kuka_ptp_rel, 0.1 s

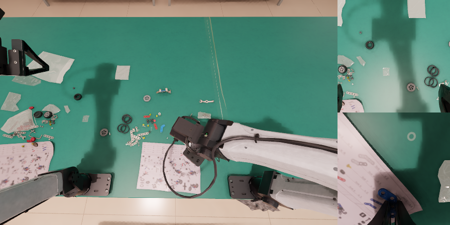R joints 60 91 46 -45 0 10, 121 -98 17, 1 0 -100, 77 -64 1, 8. L joints 12 77 99 -85 6 12, 271 349 314, 46 -1 -89, -2 -100 0, 98. Camera 52 -3 556, 39 2 -92, 2 -100 -1

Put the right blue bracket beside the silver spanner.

R: PTP_REL {A1 -0.05, A2 -0.94, A3 0.04, A4 -0.37, A5 -0.01, A6 -0.05}
R: GRIP(4.3)
